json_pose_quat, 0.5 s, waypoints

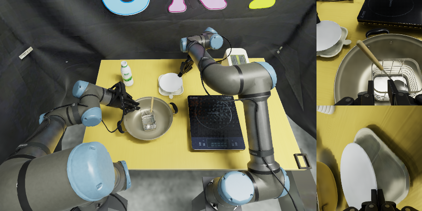R 689 -146 56, -47 58 -66, 44 -50 -75, 3. L 401 100 153, 16 -69 -71, -97 -23 0, 23. Camera -118 -33 999, 53 2 -85, 0 -100 -2
{"right": {"position": [0.689, -0.146, 0.056], "rotation": [0.389, -0.855, -0.316, 0.132], "gripper": 0.003}, "left": {"position": [0.401, 0.100, 0.153], "rotation": [0.238, 0.725, -0.573, 0.299], "gripper": 0.023}}

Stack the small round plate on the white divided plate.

{"right": {"position": [0.689, -0.146, 0.050], "gripper": 0.000}, "left": {"position": [0.402, 0.100, 0.152], "rotation": [0.238, 0.724, -0.574, 0.299], "gripper": 0.022}}
